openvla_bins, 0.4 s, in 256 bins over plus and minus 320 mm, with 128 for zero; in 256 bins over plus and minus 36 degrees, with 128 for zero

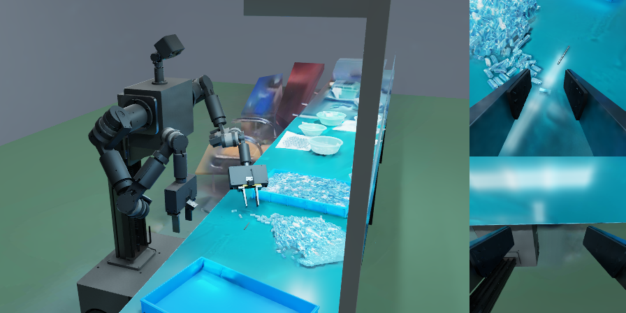R -185 235 1587, -1 94 34, -35 31 -88, 86. L 68 189 1794, 12 89 -43, -99 6 -15, 39. Camera 846, 0 -94 -34

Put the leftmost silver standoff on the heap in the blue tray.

128 128 128 128 128 128 255 127 130 128 128 142 133 113
